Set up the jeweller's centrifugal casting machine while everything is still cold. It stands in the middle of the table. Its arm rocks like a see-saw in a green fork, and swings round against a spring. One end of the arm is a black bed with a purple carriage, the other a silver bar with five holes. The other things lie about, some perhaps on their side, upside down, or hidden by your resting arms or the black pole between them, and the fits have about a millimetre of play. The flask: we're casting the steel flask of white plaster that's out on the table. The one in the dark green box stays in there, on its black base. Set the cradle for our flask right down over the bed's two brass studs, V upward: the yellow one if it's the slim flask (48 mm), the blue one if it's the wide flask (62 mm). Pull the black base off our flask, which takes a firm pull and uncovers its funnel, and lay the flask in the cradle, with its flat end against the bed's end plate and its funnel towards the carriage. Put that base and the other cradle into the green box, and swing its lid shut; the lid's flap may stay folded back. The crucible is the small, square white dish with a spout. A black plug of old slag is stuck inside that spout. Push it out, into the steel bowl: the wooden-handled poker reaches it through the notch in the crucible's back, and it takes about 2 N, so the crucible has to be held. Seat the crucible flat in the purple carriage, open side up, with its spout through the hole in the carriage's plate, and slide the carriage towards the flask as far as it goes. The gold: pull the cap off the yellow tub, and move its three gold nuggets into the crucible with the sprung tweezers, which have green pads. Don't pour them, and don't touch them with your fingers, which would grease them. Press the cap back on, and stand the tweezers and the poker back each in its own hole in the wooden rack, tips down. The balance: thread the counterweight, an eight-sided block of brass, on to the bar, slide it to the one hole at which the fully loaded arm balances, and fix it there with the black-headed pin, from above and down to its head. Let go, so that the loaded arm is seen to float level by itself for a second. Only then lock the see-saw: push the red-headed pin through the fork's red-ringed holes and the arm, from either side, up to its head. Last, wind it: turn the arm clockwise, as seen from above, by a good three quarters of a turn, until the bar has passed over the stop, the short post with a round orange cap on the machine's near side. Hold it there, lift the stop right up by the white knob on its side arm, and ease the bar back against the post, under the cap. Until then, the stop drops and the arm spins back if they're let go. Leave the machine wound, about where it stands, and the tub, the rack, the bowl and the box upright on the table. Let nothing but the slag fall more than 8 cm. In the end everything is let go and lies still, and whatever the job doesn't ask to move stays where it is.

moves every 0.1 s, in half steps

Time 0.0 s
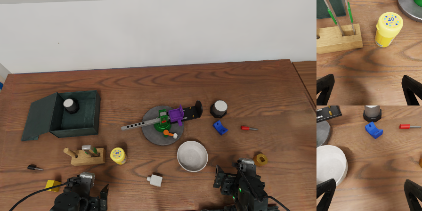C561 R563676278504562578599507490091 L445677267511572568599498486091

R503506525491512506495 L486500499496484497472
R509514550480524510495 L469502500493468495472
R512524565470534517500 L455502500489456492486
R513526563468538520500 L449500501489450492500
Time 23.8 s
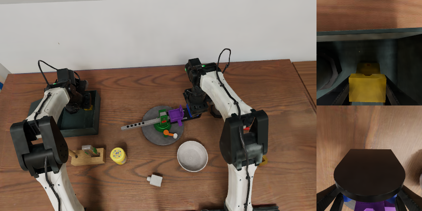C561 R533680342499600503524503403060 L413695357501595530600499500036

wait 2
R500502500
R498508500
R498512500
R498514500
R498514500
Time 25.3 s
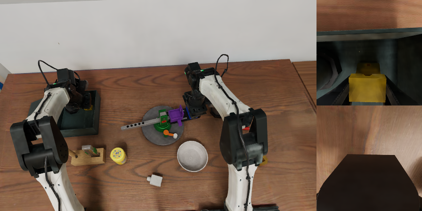C561 R533685342499600504524504403060 L413695357501595530600499500036

R494512497
R494508499
R494508499
R494508499
R496508499
R496508499
R496508499
R496508499
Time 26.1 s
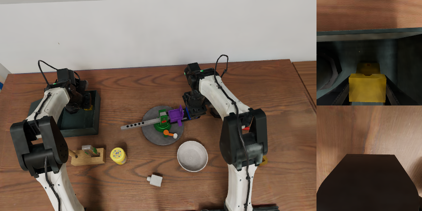C561 R533685342499600504524504403060 L413695357501595530600499500036

R496508499
R498508500
R498506500
R498506500
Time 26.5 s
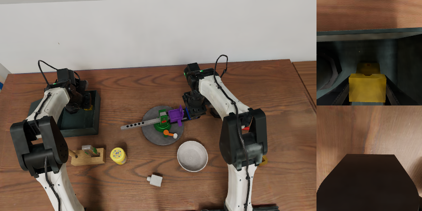C561 R533686342500600504524504403060 L413695357501595530600499500036

R498506500
hold
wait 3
R502488500
R502478502
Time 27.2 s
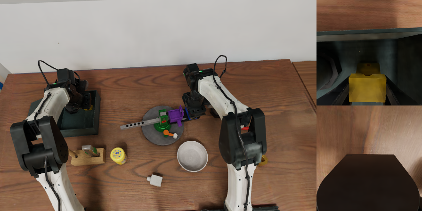C561 R533686342500600503524503403060 L413695357501595530600499500036

R503466505
R503458505
R501456504
R501454504
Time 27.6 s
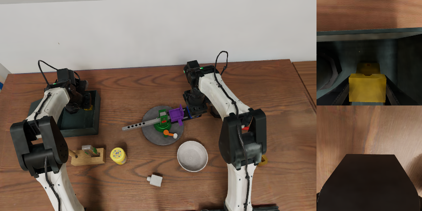C561 R534682342503600503524502403060 L413695357501595530600499500036

R499452504503500507490
R497450506503500507490
R497466504503500507490
R501482506505500505490
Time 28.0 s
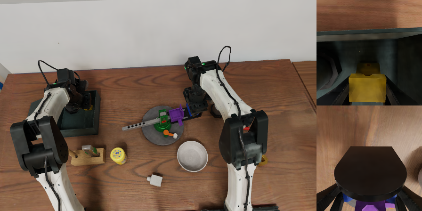C561 R533678342499600502524502403060 L413695357501595530600499500036

R503494505
R506500501
R508500500
R509498496
